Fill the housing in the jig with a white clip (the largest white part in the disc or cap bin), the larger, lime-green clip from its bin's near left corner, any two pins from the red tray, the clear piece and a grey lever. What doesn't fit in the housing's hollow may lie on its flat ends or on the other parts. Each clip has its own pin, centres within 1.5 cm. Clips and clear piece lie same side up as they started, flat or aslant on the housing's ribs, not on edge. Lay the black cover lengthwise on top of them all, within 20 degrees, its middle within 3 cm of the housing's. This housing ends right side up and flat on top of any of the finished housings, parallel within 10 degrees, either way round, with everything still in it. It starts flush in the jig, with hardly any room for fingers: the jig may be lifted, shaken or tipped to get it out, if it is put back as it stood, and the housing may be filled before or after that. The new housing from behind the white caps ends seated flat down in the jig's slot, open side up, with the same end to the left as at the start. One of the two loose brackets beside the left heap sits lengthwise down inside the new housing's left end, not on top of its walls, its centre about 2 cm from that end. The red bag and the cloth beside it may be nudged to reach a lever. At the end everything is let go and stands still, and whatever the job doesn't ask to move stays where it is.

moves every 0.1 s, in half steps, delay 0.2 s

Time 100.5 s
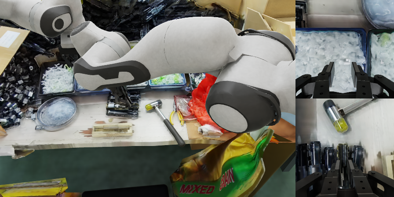C546 R479673409533594500501500400012e549578337 L435659438501600500400501491024e383553339

R532418493499498497500 L489520506502508501500
R557420487499496493500 L491510509504506502500
R567440483498496490500 L493502510506506501500
R587458474497492488510 L494500513506504501500
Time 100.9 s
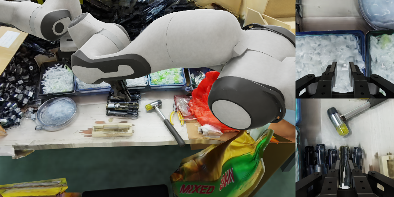C546 R479665409534594501500501400012e550574337 L434662437501600497400501494020e383555340

R598472468496490485510 L492500512506504501500
R606478465496488485507 L493500510506504501500
R609480464496488485500 L494502508504504502500
R611478465497486488500 L496502505
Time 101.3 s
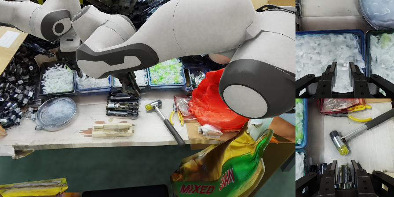C546 R490658409541591502501502400022e552564334 L434662438501600498400501494020e383555340

R608478466497486488500
R609478464496486489500
R609478464496486489500
R607480464498484490500
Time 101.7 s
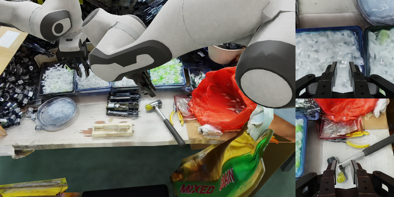C546 R504656407550587504504502400022e556554331 L433662439500600499400500496020e383555340

R607480464498484490508
R606482461496484489508
R604482462496484489505
R604482462495484491500
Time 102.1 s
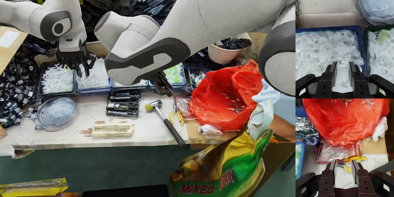C546 R519652404557582507508503400027e561546327 L433663439500600499400500496020e383555340

R603484464495484491500
R596486465495486491500
R574490468495488496500
R562492471496488498500
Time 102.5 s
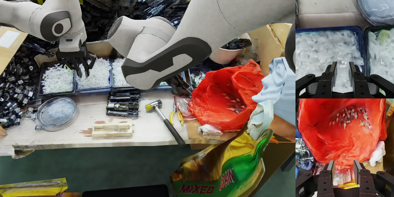C546 R533649402564576510512502401030e566539324 L433663439500600499400500496020e383555340

R552494473496488500500
R547496475496488500500
R542498475496490500500
R537500477496490500500
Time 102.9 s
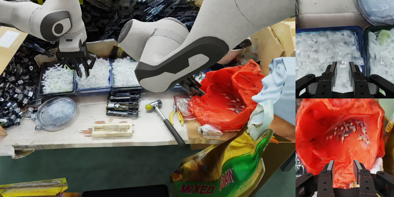C546 R542647400567573511515502401030e571535322 L433663439500600499400500496020e383555340

R532500479496490500500
R526502481497490503500
R524502482497492503500
R524502482497492503500
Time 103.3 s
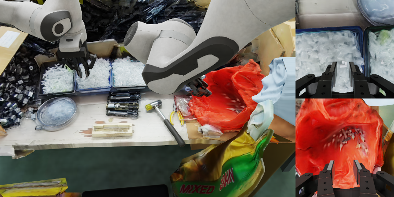C546 R547646399569571512517501401030e573533321 L433663439500600499400500496020e383555340

R521502483497492503500
R516502483497492503500
R510504483496494505500
R508504484496494505500
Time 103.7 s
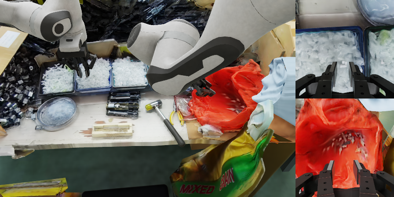C546 R550646399570570513517501402030e574532320 L433663439500600499400500496020e383555340

R505506485496494505500
R505506485496494505500
R504506486496494505500
R504504486496494505500
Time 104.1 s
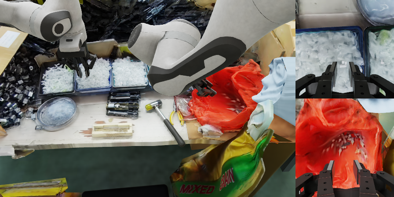C546 R551646399570570513518501402030e574531320 L433663439500600499400500496020e383555340

R504502491497496505500
R503500497
hold
hold
